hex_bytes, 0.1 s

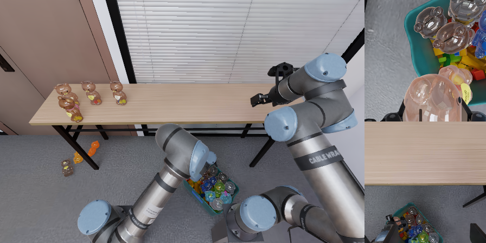R 355 487 507, -2 88 48, 100 0 4, 88. L 128 1150 532, -16 95 27, 38 32 -87, 63. Camera 1559, 1 77 64, 100 -2 0

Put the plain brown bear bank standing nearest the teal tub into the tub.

80080080080080080000081D80E88D800800800BBE
